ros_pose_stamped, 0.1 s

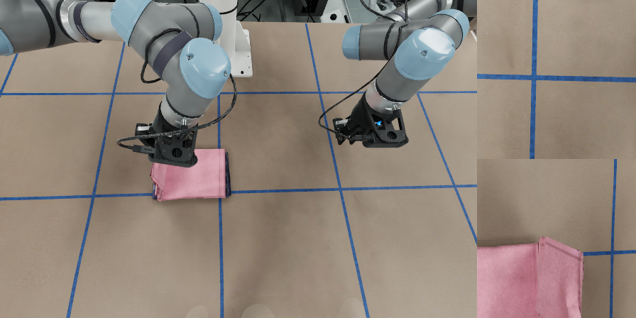R 563 -153 240, -1 -42 -91, -1 -91 42, 11. L 529 338 204, 0 0 -100, -2 -100 0, 30. Camera 851 -5 809, -41 7 -91, 5 100 5
right_pose: {position: {x: 0.5629, y: -0.1526, z: 0.2401}, orientation: {x: 0.976, y: -0.006, z: -0.005, w: 0.217}}
right_gripper: {position: 0.0115}
left_pose: {position: {x: 0.5285, y: 0.3383, z: 0.2040}, orientation: {x: 1.000, y: -0.008, z: -0.001, w: 0.000}}
left_gripper: {position: 0.0299}

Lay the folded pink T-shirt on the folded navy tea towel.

right_pose: {position: {x: 0.5635, y: -0.0890, z: 0.2139}, orientation: {x: 0.964, y: -0.031, z: 0.002, w: 0.264}}
right_gripper: {position: 0.0000}
left_pose: {position: {x: 0.5280, y: 0.3853, z: 0.2204}, orientation: {x: 1.000, y: -0.008, z: -0.001, w: 0.000}}
left_gripper: {position: 0.0298}
